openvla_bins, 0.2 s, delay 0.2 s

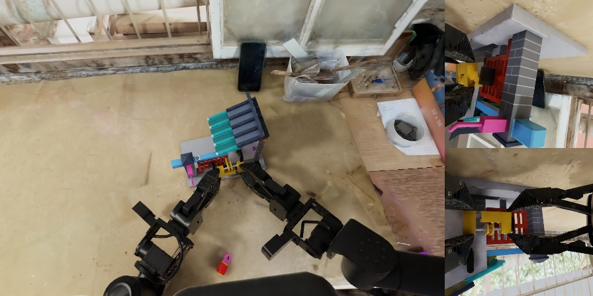R 56 58 677, -69 -55 47, -7 -59 -81, 34. L -9 72 672, 55 -72 43, -6 -55 -83, 35. Camera 718, 0 -40 -91

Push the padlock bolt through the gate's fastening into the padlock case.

126 129 128 128 128 128 52 128 128 128 128 128 128 53
